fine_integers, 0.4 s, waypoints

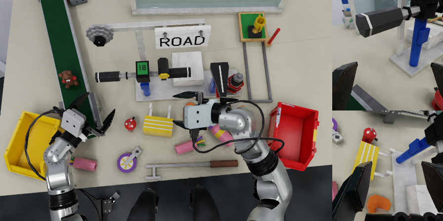R 336 -17 158, 25 83 -50, 90 -1 44, 60. L 365 189 122, 83 -55 -12, -56 -83 -6, 82. Camera 138 14 821, 28 0 -96, -2 -100 0
33616,-1699,15827,-15095,-19201,-13166,6013,36535,18931,12195,20192,-6742,18159,8180

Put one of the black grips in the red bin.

37580,-3164,17710,-18658,-19755,-10575,5126,36535,18931,12196,20192,-6742,18159,8180
